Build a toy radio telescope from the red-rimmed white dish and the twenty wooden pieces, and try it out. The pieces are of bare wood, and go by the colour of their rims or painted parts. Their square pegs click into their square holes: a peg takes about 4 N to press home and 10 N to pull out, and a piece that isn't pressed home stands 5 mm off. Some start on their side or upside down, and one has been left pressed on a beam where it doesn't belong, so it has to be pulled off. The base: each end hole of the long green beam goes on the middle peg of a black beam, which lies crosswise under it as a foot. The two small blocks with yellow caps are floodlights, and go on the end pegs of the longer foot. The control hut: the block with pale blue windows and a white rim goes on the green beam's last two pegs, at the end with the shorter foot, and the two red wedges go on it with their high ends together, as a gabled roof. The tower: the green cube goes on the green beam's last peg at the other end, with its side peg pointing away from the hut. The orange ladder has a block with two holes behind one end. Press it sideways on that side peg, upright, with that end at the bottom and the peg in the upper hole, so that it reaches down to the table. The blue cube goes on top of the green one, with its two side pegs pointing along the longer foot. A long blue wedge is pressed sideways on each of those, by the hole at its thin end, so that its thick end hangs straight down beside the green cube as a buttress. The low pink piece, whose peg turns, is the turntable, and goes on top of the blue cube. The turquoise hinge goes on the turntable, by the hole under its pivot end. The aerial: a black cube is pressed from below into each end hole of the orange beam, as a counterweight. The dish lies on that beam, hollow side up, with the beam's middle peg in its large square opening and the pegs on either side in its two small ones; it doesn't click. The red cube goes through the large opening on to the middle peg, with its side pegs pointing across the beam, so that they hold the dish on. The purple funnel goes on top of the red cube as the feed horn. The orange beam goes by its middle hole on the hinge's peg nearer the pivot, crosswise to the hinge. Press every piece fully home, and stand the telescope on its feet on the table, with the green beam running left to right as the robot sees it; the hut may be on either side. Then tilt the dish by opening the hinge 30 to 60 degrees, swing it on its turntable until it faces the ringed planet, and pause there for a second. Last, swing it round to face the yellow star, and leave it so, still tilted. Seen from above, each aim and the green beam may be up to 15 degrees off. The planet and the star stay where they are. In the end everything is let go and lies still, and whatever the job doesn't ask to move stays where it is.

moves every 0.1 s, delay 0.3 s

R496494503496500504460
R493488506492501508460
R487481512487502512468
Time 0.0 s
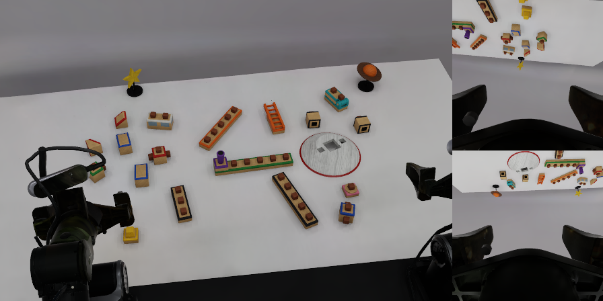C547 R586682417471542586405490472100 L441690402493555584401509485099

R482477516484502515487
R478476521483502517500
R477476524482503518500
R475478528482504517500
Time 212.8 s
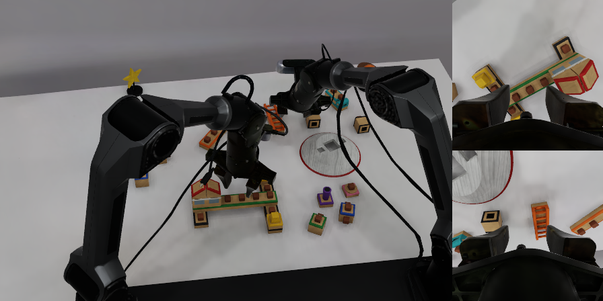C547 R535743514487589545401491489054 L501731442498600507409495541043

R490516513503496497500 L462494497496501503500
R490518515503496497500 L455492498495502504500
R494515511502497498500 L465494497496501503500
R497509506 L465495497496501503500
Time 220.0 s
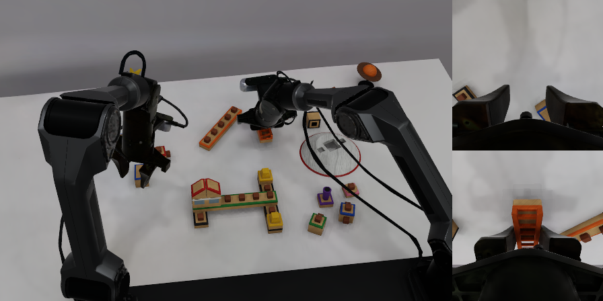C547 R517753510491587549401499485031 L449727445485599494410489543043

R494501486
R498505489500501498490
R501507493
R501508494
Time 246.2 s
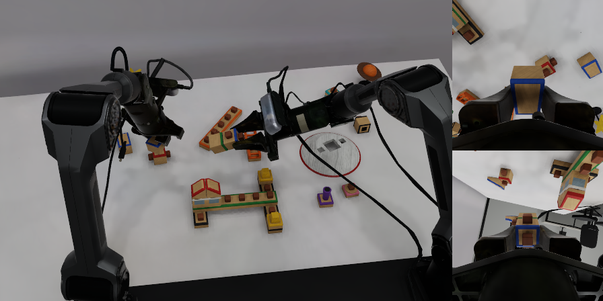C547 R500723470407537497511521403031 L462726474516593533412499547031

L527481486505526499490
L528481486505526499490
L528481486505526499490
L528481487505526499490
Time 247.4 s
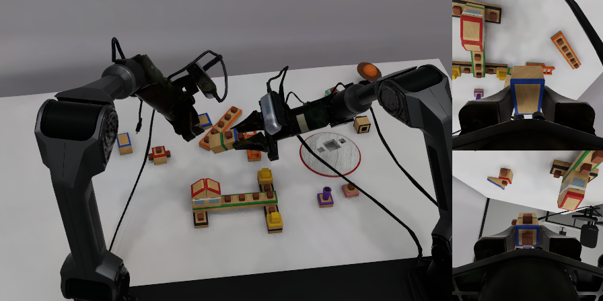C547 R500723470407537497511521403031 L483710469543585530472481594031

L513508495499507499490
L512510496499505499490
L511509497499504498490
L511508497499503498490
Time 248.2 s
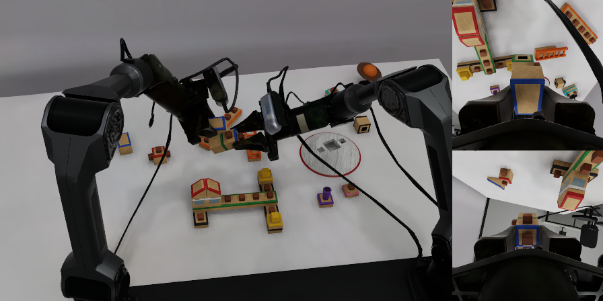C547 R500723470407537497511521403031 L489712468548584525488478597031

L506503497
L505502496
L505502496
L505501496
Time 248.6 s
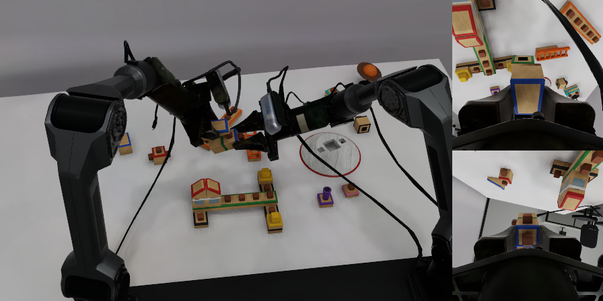C547 R500723470407537497511521403031 L490714468549584525489478597031

L505501495
L504501496
L502502496
L501501497
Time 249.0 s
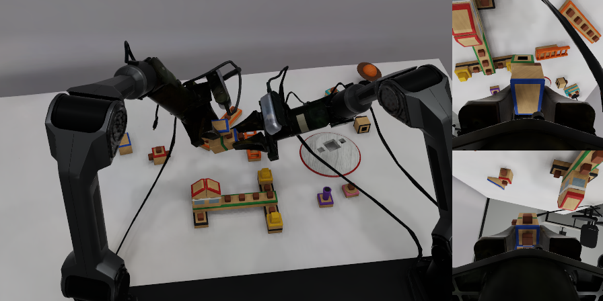C547 R500723470407537497511521403031 L491714468549583524489478597031

L500501498
hold
hold
L502502499
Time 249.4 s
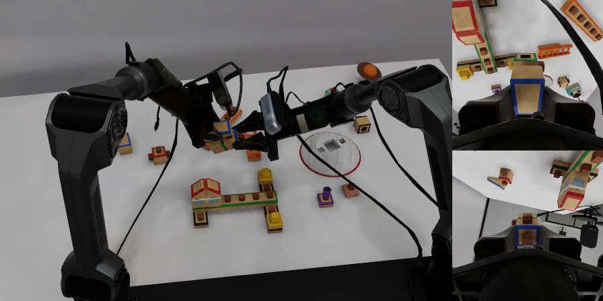C547 R500723470407537497511521403031 L491714468550583524490479597031

L504504499
L503505500
L502504501
L500503502
L500502503
L500502503
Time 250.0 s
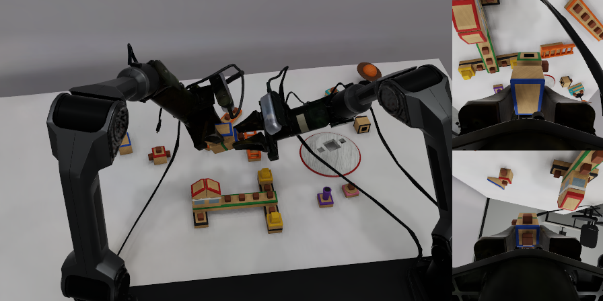C547 R500723470407537497511521403031 L492715467550583522491480597031

L500502503
L501502503
L501502503
L501502503
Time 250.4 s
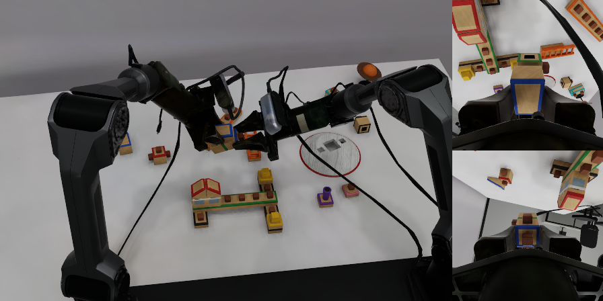C547 R500723470407537497511521403031 L493716467550584522490480597031

L500503503
L500502503
L500502502
L500502502
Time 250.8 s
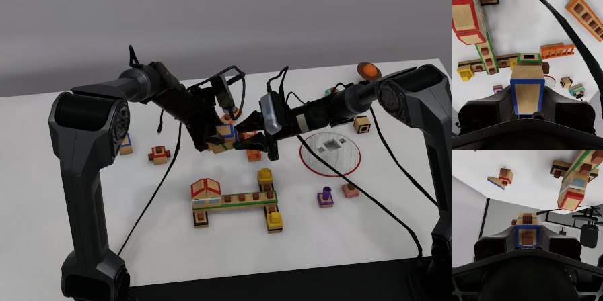C547 R501723470407537497511521403031 L493716467550583523490479597031

L500502502
L500502502
L500501500
hold
hold
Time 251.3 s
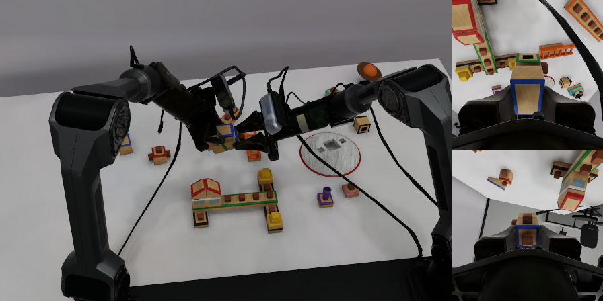C547 R501723471407537497511521403031 L493717468550583523490479597031

hold
L500502501
L501504502
R494485498501499504490 L502513499497501501490
R488471496503497508490 L502522496495501502490
R489470496503497508490 L502521495496501502490
R486461496504496510490 L501524492493499504490
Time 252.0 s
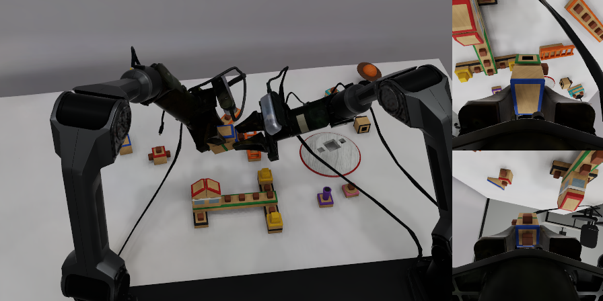C547 R501723470407537497511521403031 L493718468550583523490479597031

R483451494505495513490 L500527489491497507490
R483452494505495513490 L500526490491503505490
R483453494505495513490 L500525490491509502490
R483452493504495513490 L501525489493505498490
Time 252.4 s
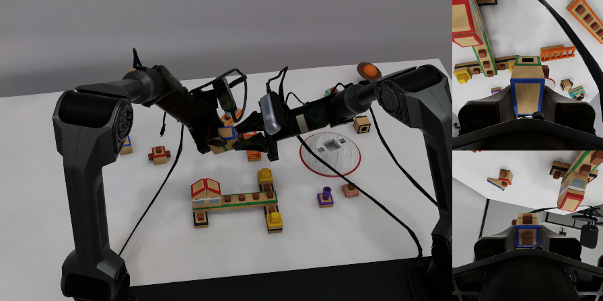C547 R500723470407538497512521403031 L494719468549584523489480597031

R483452490505494514490 L501524487494498495490
R483451489505494514490 L500524487497500500490
R483450490505494515490 L500522488500503506490
R484452490503494514490 L501521487496503506490
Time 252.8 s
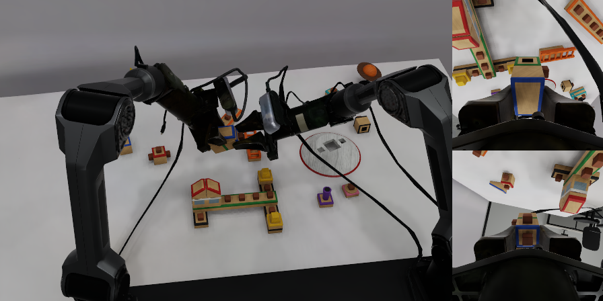C547 R501724471408539498510521403031 L494720469551583522491480597031

R485455489502494513490 L502523486491502504490
R491471489498495510490 L503521486490501503490
R495482489497496507490 L503518487491501502490
R497489489496497505490 L503516488493501501490
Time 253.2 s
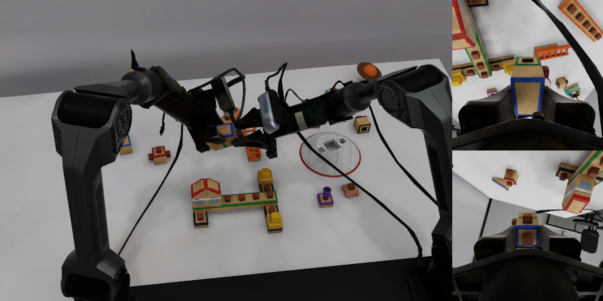C547 R500722473407538500511526404031 L493718470550582527490475596031

R499493490496497504490 L503514490494500501490
R499493490496497504490 L503514489493500501490
R500497491495498503490 L503512490494500501490
R502500491495498502490 L503510491494500500490
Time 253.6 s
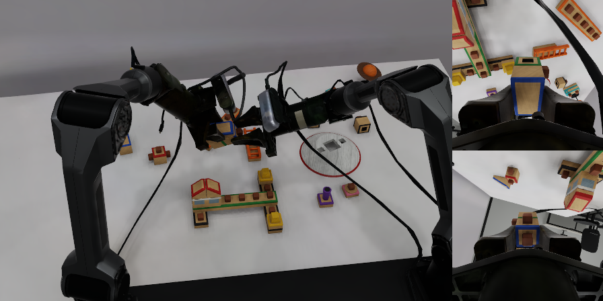C547 R500721473407537500511526404031 L493718470550583527490475596031

R503503492495499502490 L502508491495500500490
R504505492495499501490 L502506492495500500490
R505508493494499500490 L502504492496500500490
R506511493494499499490 L502503493496500500490
R506513494494500499490 L502503494496500499490
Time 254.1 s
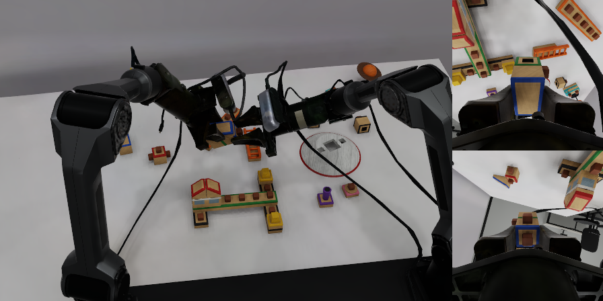C547 R500721473407537500510526404031 L493717470550583527490475596031

R506513494494500499490 L502504494496500499490
R507513494494500498490 L502504494496500500490
R507514494494500498490 L502504494496500500490
R506514495494500498490 L502504494496500499490
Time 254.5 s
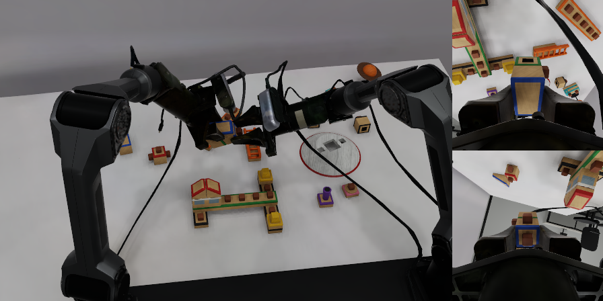C547 R499720472407536499511525404031 L493717470550583526490475596031

R507514495494500498490 L502504494496500499490
R507514495494500498490 L502504494497500500490
R506513496495500498490 L502504495
R506512498496500498490 L502503497
R505511499497501498490 L501503498
R504510500498501498490 L500502499
R503509501
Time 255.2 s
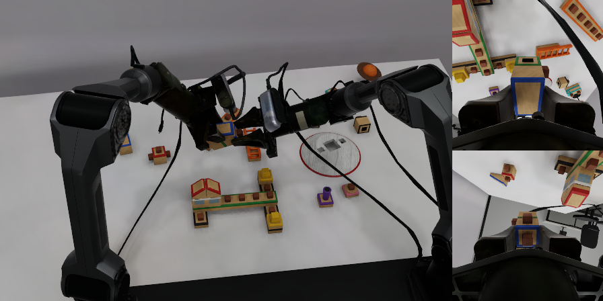C547 R500721471407535498511523403031 L493717469550583525490478597031

R502507502
R502506502 L499499502
R502505501 L499499502
R501505501 L499499502
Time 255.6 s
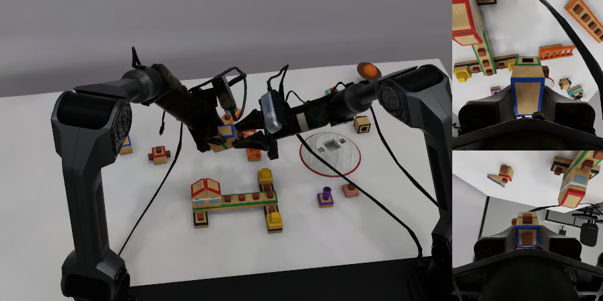C547 R500722470407535497512521403031 L494718468550583523489479597031

R501505501 L499499502
R501504501 L499498502
R501504501 L499498501
R501504501 L499498501
R501504501
R501503501 L500498501
R501503501 L500498501
R501503501
R501503501
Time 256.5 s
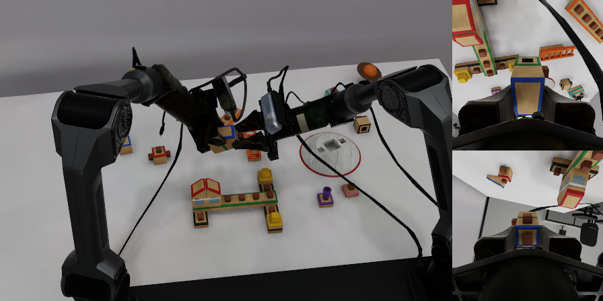C547 R500722470407536497511521403031 L493718468550584523490479597031

R501502501
R501502501
R501502501
R501502501
R501502501
R501502501
R501502501
hold
R501502501
hold
L500499501500500499514
L500499501500500499514
L500499501500500500512
hold
R499497497
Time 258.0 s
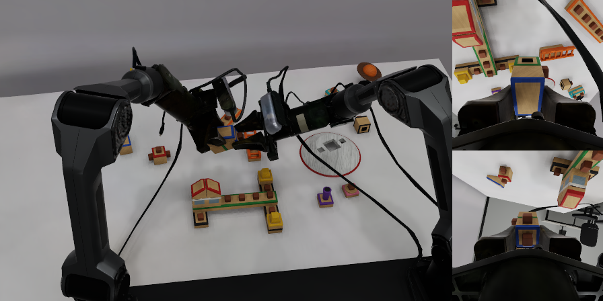C547 R500723471407537498511521403031 L493718468550584523490479597042

R499497497
R499497497
R503503506500501502490 L496494499
R508509513500504502490 L492489497
R506502527501512502490 L486479494499498500500
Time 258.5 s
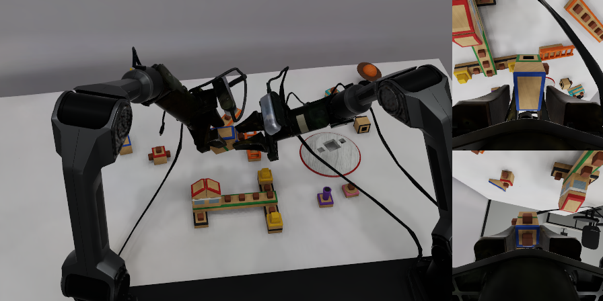C547 R501723471407537498510521403031 L494718468550583524490478597043

R502490537502518502490 L481473493499497499500
R499487532502516501490 L484478494
R500483535501518501490 L481488501498491499500
R501479538501521502490 L477496507497484498500
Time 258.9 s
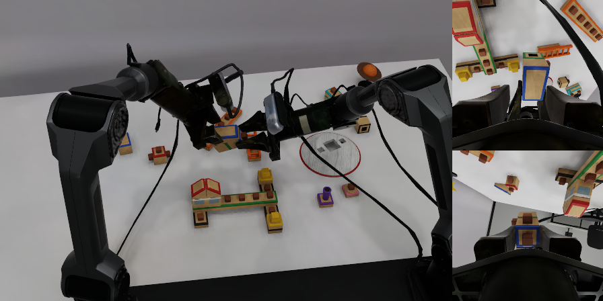C547 R502725477407536506501520402031 L490713467550583525489478597043

R503476543500524502490 L474503512496478497500
R505475545499526503490 L472508514496476497500
R507477542497525503490 L471512516497474497500
R510479540496525503490 L471514517497474497500
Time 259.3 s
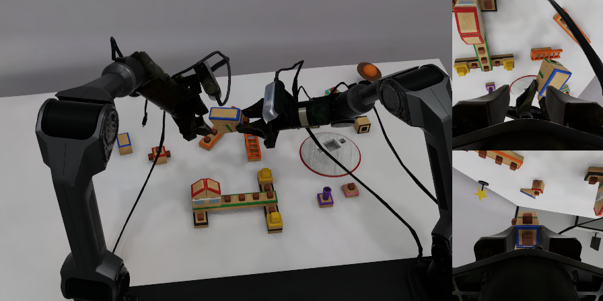C547 R504722488411536526479519404031 L484709469548583529476480595043

R512481537494525503490 L470516517497474497500
R513483535494524504490 L471517517497474497500
R514485531492524504490 L470521517497474498500
R515487528491523504490 L470524517496474498500
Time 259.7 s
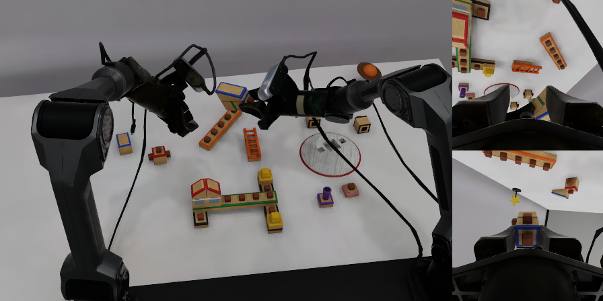C547 R508719500421537548453513413031 L475711474541582540450484585043

R515490523490522505490 L470525516496474497500
R515492520489522505490 L470525516496474497500
R514495516488521505490 L470525516497474497500
R513496513487520505490 L470524516497474498500
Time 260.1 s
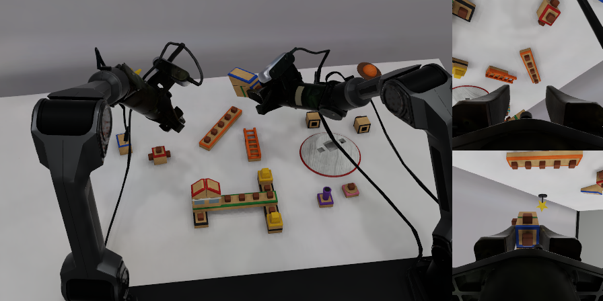C547 R514719509434542563432503427031 L466716480531582548428488568043

R511498509486519506490 L470524516497474498500
R510499505485518507490 L470524516497474497500
R508501501485517507490 L470523518498475497500
R506502498484517507490 L471521520499475497500
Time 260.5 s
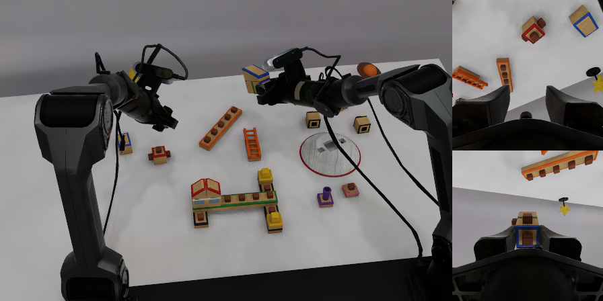C547 R519722513448550569417489446031 L457724485520583552411493545043

R503503495484516507490 L472521519499476498500
R501503492483514507490 L473521519500477498500
R498503488483513508490 L474522518500478498500
R496503486482512508490 L474523518500478497500
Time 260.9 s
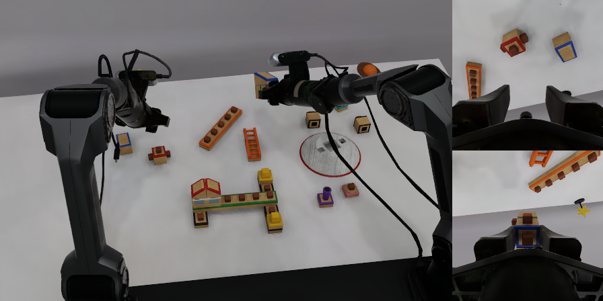C547 R523726512459561568409474468031 L448731490507585552402497519043

R492503483481511509490 L474527519499477497500
R490502481481511510490 L473529519499476497500
R486501478481509510490 L477533516499480498500
R484501476481508510490 L481537512498484498500
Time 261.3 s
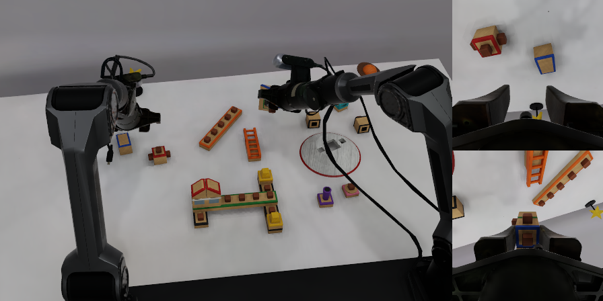C547 R524731507464572559408463490031 L440739495496586551400499493043

R480499474480507510490 L489526507499491499500
R478498472479507511490 L494515503499496500500
R475497470479506512490 L498505501
R474497469479505512490
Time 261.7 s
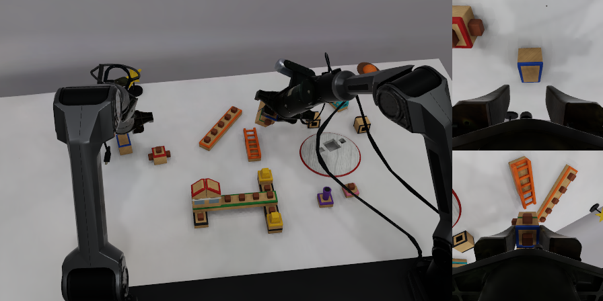C547 R521734500463581546412454510031 L433749500488587548404501474043

R472495468479504513490
R470494467478503513490 L500503499
R469493466478502513490 L500502499
R467492465478501513490
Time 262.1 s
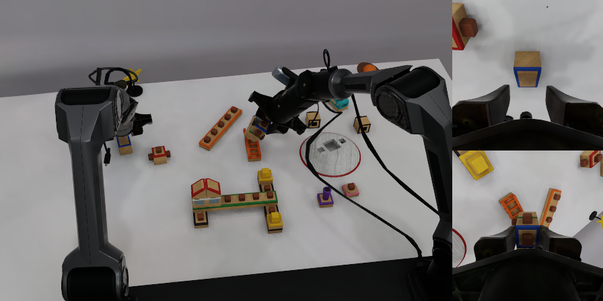C547 R514734491456585530420448529031 L433749500487587548404501473043

R466490464478500513490
R466488464478500514490
R465484464478499515490
R465482465478499515490
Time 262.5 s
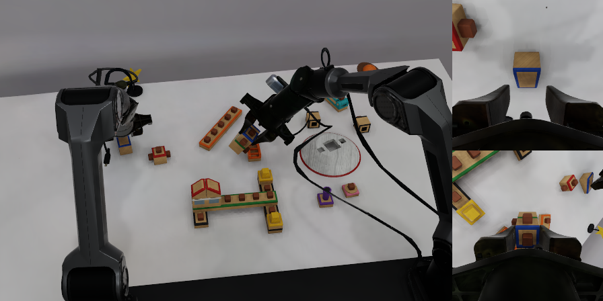C547 R506733481445583513429446545031 L433750500487587548404501473043

R465479466478498515490
R467478467479497515490
R475483475484497511490
R479483479487497510490
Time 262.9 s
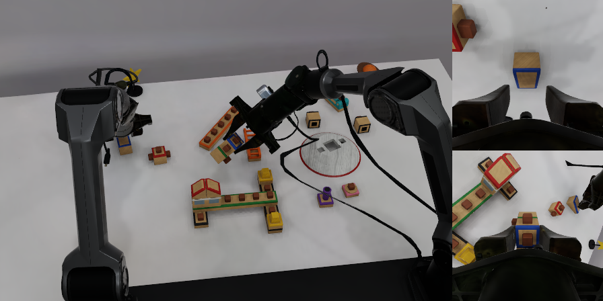C547 R496729472433575496438448559031 L433750500487587548404501473043

R481483481488497510490
R481483481488497510490
R482484483490497509490
R487487487493497506490
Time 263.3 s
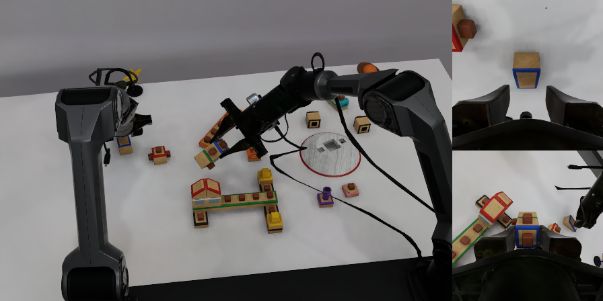C547 R490726466426566485443452567031 L433750500487587548404500473043

R489487488494497506490
R489487488494496506490
R489487488494496506490
R489487488494496506490
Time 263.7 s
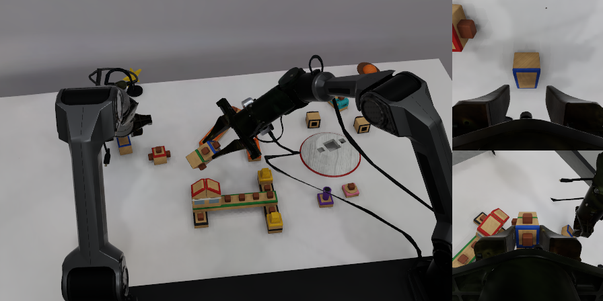C547 R487723464422560480447454571031 L433750500487587548404500473043

R489487487494497506490
R490487488495497506490
R492489490496497504490
R494491491497496503490
